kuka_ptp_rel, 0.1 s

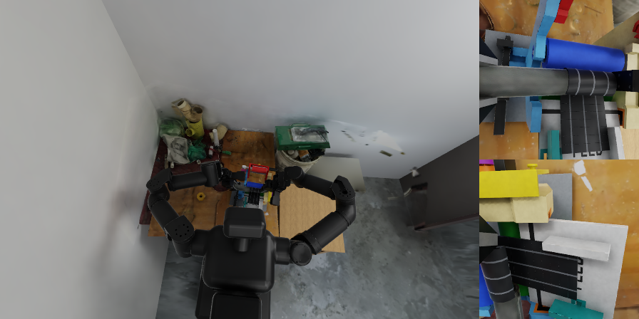R joints 77 -129 -54 -108 19 -26 32, 373 -115 174, 2 42 -91, 7 90 42, 0. L joints -72 47 -81 -122 36 62 -41, 377 63 184, -1 -39 -92, -100 3 0, 33. Camera -85 14 1424, 47 2 -88, 9 -100 2

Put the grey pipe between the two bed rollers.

L: PTP_REL {A1 0.33, A2 0.46, A3 -0.25, A4 0.59, A5 -0.53, A6 -2.02, A7 -0.50}
L: GRIP(15.5)
